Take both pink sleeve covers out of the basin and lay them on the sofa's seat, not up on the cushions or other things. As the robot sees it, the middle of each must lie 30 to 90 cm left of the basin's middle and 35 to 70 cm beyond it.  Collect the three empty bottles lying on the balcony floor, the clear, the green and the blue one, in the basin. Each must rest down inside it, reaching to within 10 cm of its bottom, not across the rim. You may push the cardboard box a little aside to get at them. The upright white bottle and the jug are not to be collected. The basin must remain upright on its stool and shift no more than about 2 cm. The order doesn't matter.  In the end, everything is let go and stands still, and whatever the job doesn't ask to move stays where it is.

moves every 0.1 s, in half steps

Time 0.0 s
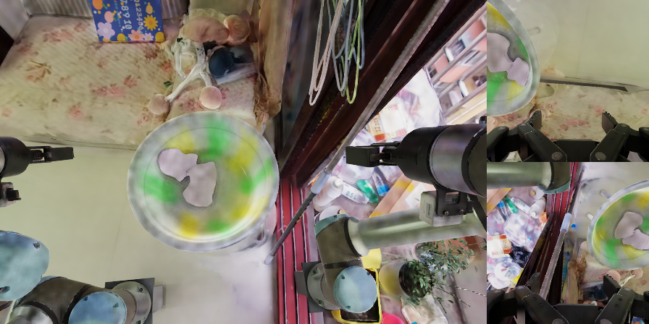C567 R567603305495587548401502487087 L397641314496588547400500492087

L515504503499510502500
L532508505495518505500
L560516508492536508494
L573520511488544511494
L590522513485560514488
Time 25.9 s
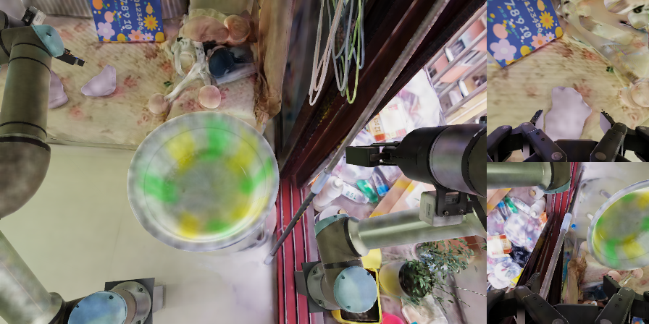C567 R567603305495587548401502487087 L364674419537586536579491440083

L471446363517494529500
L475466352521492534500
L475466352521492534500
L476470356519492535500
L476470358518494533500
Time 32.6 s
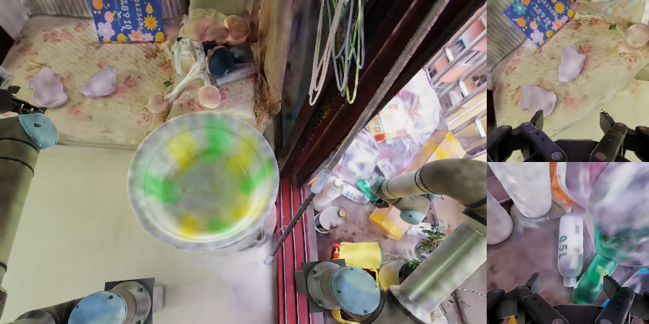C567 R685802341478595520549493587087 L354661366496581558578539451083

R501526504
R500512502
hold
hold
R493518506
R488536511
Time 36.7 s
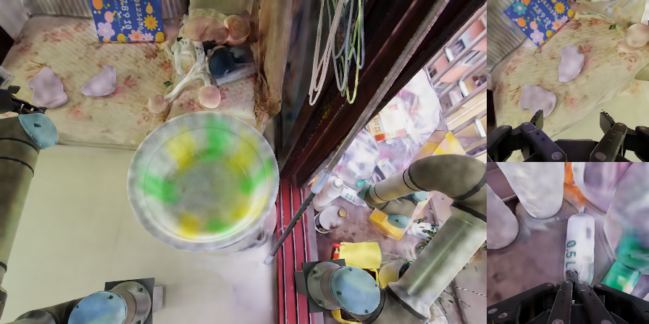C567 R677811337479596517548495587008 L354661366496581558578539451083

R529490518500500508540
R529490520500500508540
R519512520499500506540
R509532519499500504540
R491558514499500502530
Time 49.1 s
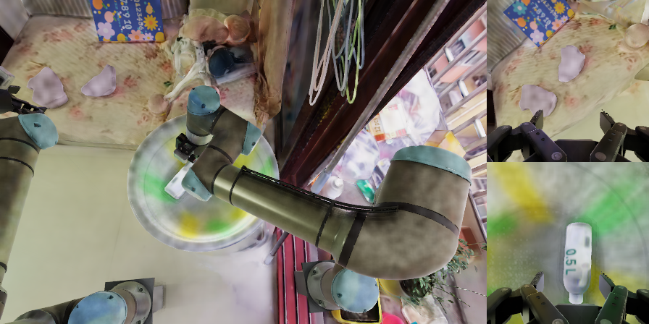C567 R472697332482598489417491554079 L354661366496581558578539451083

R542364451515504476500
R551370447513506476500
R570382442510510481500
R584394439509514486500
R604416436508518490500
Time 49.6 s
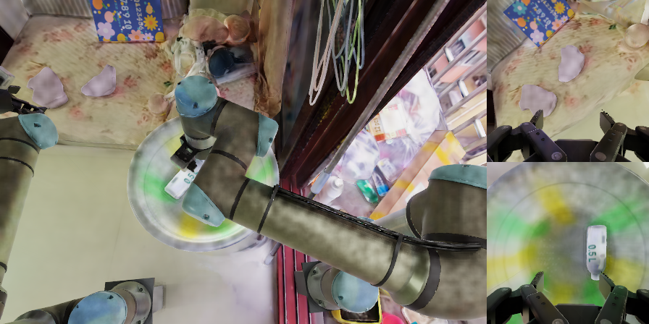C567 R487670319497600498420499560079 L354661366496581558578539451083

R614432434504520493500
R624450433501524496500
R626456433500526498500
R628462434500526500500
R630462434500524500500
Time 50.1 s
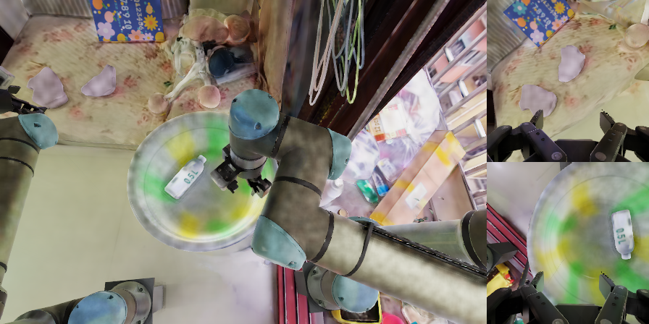C567 R515658304500600500433500574079 L354661366496581558578539451083

R633464439500526500500
R634466443500526500500
R636468451500528500500
R638470457500528500500
R642472466500530500500
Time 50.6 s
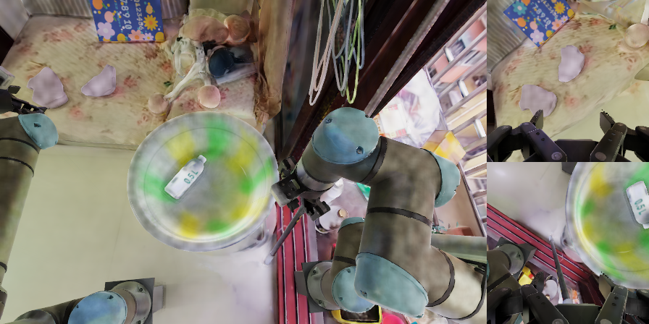C567 R545651292500600500450500587079 L354661366496581558578539451083

R645472471500532500500
R648478481500528500500
R647482485500526500500
R648494493500512500493
R649502497500504500493
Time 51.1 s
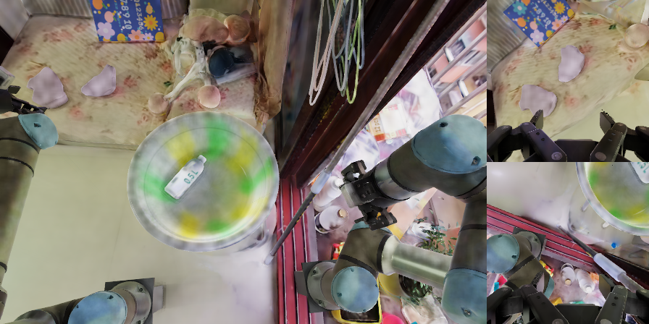C567 R579647289499600500466500594075 L354661366496581558578539451083

R641514503500490500487
R629520506500484500494
R611528508500474500487
R604530512500470500493
R598534513500466500485
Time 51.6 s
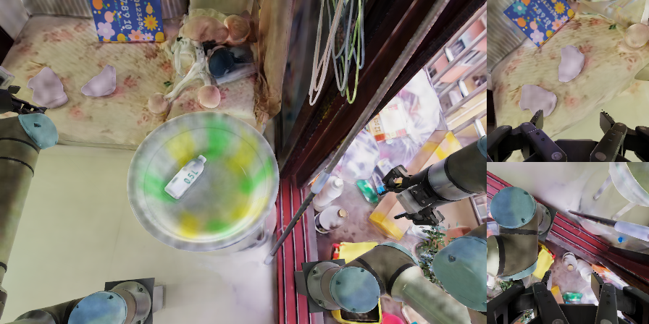C567 R606652291499600500451500587058 L354661366496581558578539451083

R598536515500466498492
R599546519500464498485
R600552523500462500492
R604564530500460500486
R605572534500458500493
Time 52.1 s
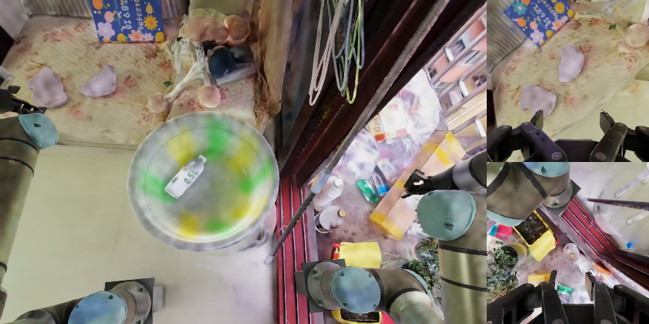C567 R629664296500600500427500569039 L354661366496581558578539451083

R605588543500456500487
R604596547500456500493
R593604554500458500490
R585606556500458500500
R582610558500458500492
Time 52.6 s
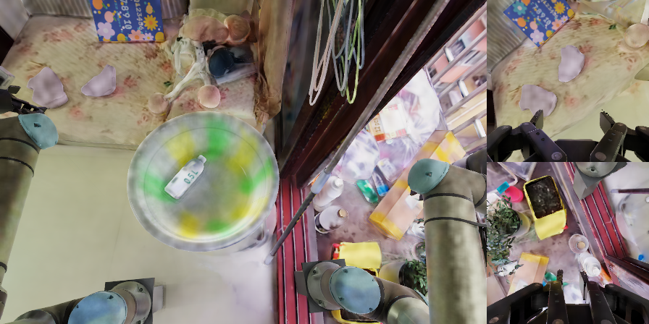C567 R650686308500600500408500540025 L354661366496581558578539451083

R584610558498458500495
R582610558498460500492
R581610556498460500500
R581612556500458500492
R581612556500458500495
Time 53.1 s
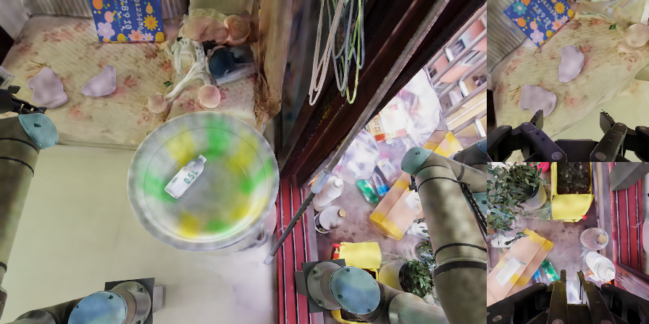C567 R667709320500600499401500512017 L354661366496581558578539451083

R584610560500458500492
R582608560500460500500
R582608560500460500492
R582608558500460500495
R580614557500462500493
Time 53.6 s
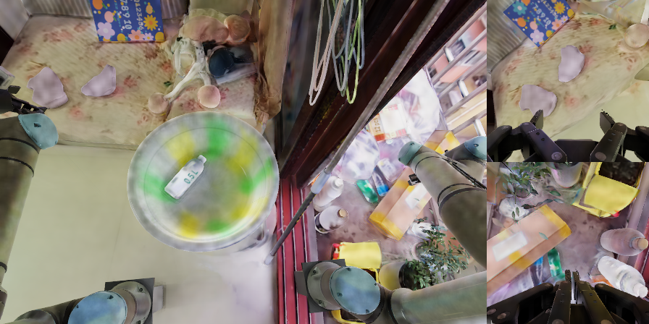C567 R687736335500600499403500476005 L354661366496581558578539451083

R575618554500462500500
R562624551500466500500
R555628549500468502500
R543632543500474502500
R538634540500476500500
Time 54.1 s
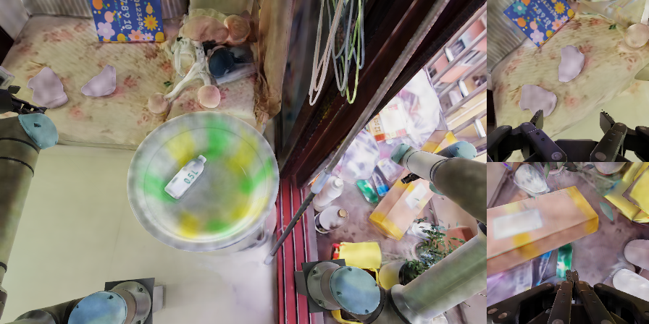C567 R700765346499600500412499453002 L354661366496581558578539451083

R528618532500480500498
R525600527500482500498
R517570519500488500498
R513554513500492500498
R508526506
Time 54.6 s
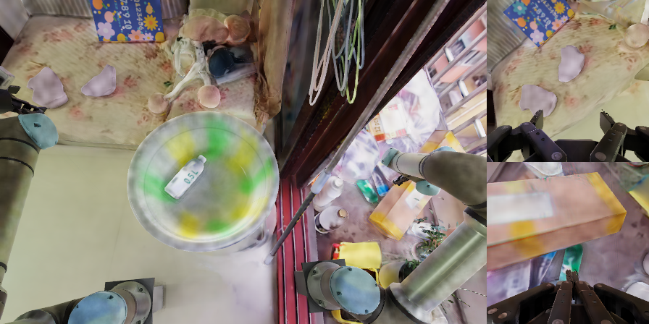C567 R704783351500600499417499444002 L354661366496581558578539451083

R505510503
hold
hold
R505518505
R506534509
R510566516
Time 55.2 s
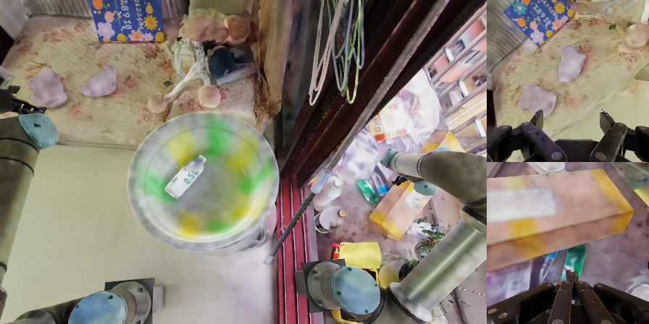C567 R706788353500600500418499443002 L354661366496581558578539451083

R512584518
R515604521
R517608521
R518600508
R518586498501500498498
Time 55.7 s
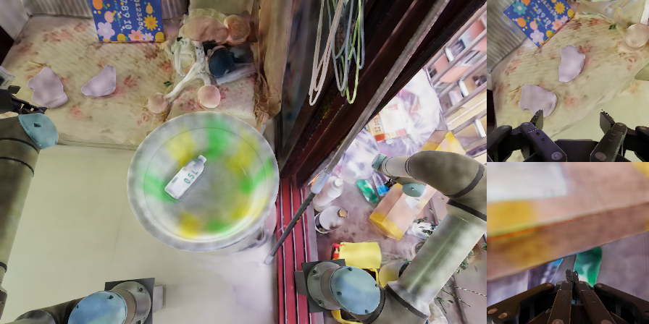C567 R709810356500600500418500443002 L354661366496581558578539451083

R521556483
R526536479
R533514474
R533508474
R532502472
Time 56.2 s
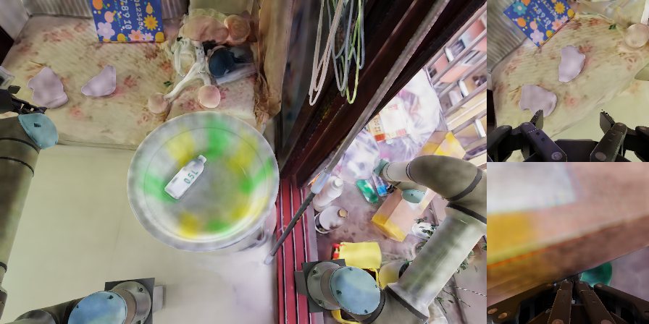C567 R716816352501600500418501443002 L354661366496581558578539451083

R530502472
R528502473
R527502475
R517502484
R506502492
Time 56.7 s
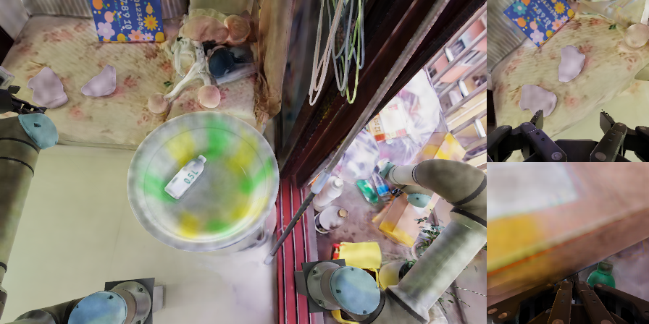C567 R721815347501600500418501443002 L354661366496581558578539451083

hold
hold
hold
hold
hold
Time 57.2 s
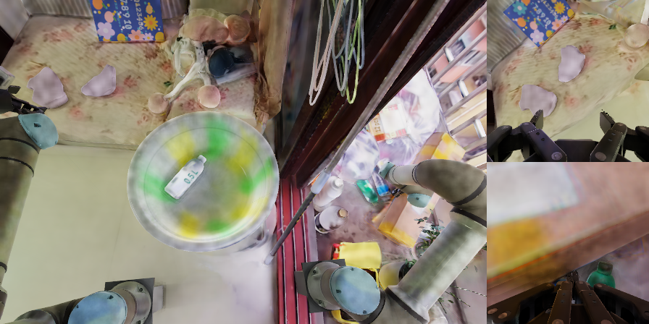C567 R721815347501600500418501443002 L354661366496581558578539451083

hold
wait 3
R486494510
R472488521
R443472530498508500527
R427458532498516500527
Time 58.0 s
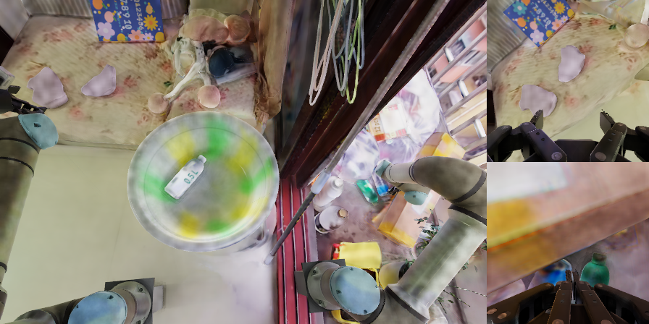C567 R714813350500600499416500445010 L354661366496581558578539451083

R414452527498524500540
R419452522498526500540
R436462517498520500540
R454470513498516500537
R477484508500508500523
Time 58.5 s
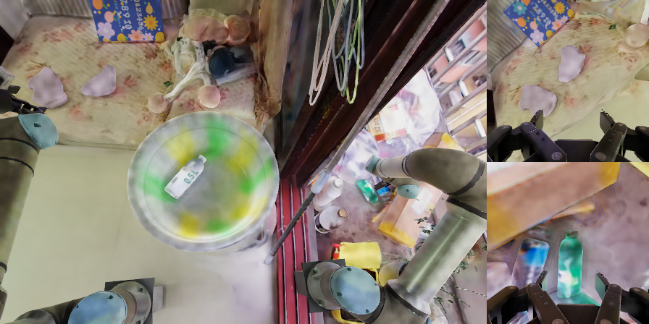C567 R699806353499600497409498459074 L354661366496581558578539451083

R491490504502504500510
R501496504
R501496504
R503496503
R502496501
R502496501
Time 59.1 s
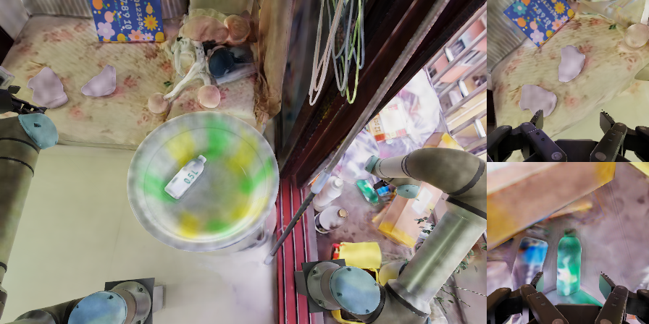C567 R699805354499600498408499460079 L354661366496581558578539451083

hold
hold
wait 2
R498520500
R499540502
R497574503498502499500
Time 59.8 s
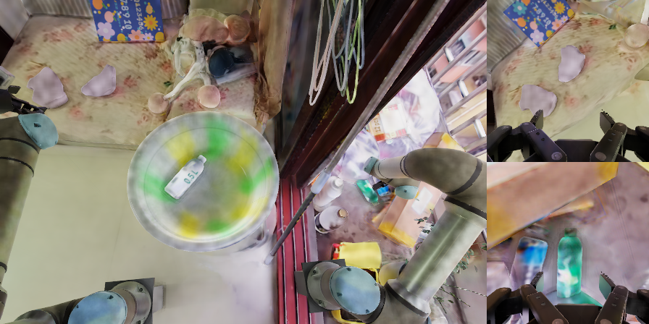C567 R699809354500600498408499460079 L354661366496581558578539451083

R495592505
R497606503
R498604500
R498590499
R498574499
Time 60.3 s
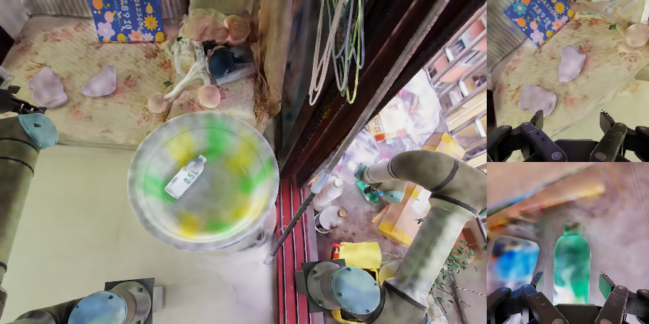C567 R698830354500600497408499461079 L354661366496581558578539451083

R500556498
R500546498
R500526498500500500460
R500510500500500500460
R500502500500500500460
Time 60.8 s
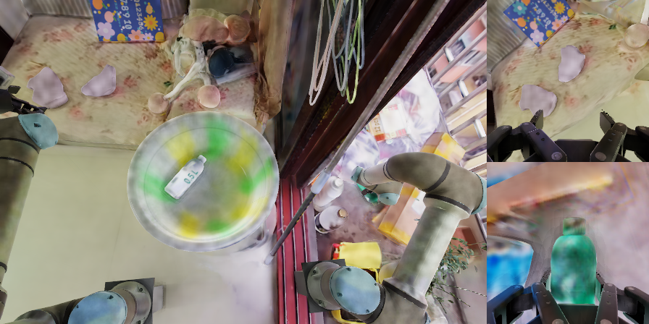C567 R698837354500600497408499461058 L354661366496581558578539451083

R500502500500500500460
R500502500500500500460
R500502500500500500460
R505492485502506500460
R509482469504512499490
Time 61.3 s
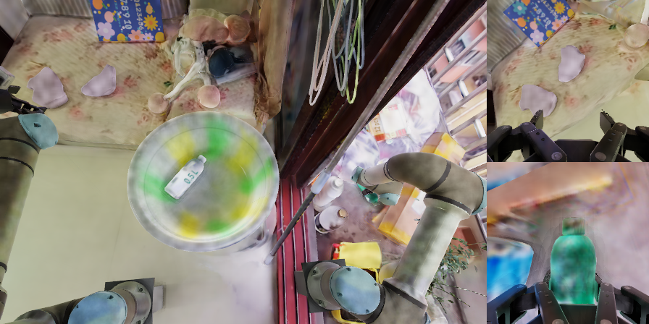C567 R699836354500600498408499461055 L354661366496581558578539451083

R509460453504524499490
R509444453504528499490
R502418456502536500490
R499404461500540500490
R491386469500544500490
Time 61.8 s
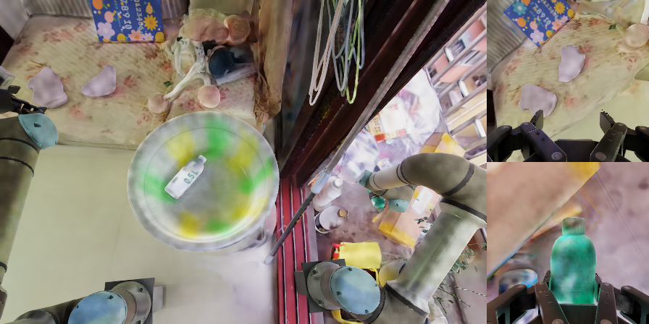C567 R699820343500600500401500487055 L354661366496581558578539451083

R487378472500544500490
R480370476500544500490
R476370477500544500490
R477386481500540500490
R478404485500534500490
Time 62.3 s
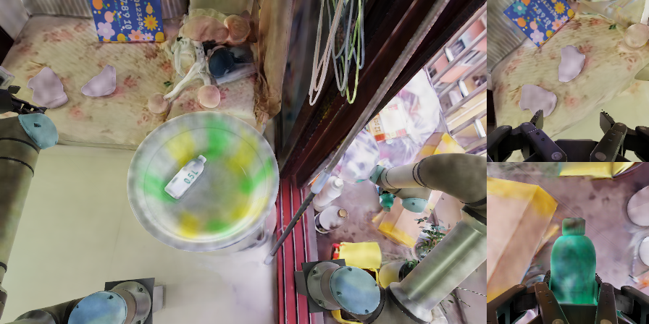C567 R695794338500600500402500518055 L354661366496581558578539451083

R488446493500520500490
R493478498500508500490
hold
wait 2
R490486494500504500490
R480468486500508500490
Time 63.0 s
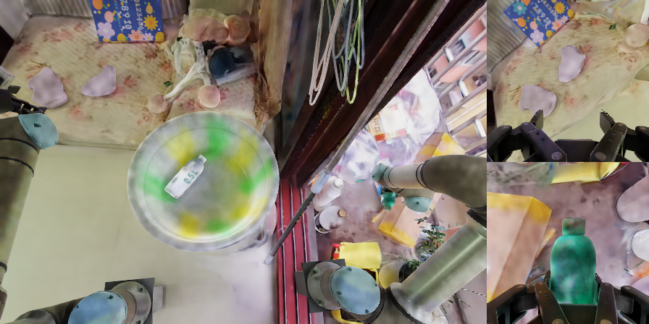C567 R694787337500600500404500527055 L354661366496581558578539451083

R463438474500516500490
R455422468500520500490
R441398459500526500490
R435386452500530500490
R428376449500532500490
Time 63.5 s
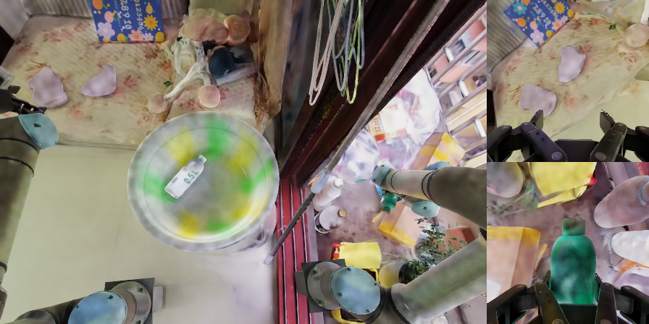C567 R681765327500600500411500545055 L354661366496581558578539451083

R428376447500534500490
R428374449500532500490
R428372449500534500490
R431372451500532500490
R431372451500532500490
